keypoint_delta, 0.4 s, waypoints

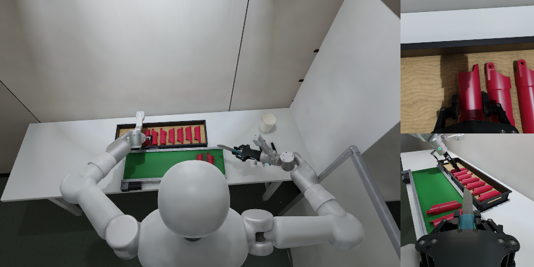R 189 1056 582, -85 34 41, 43 -1 90, 23. L -317 1201 752, -2 83 55, 100 -3 7, 39. Camera 1237, 1 84 55, 100 -1 0

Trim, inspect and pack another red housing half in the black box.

R500500500510500521490500480 L499500500515500501485500498
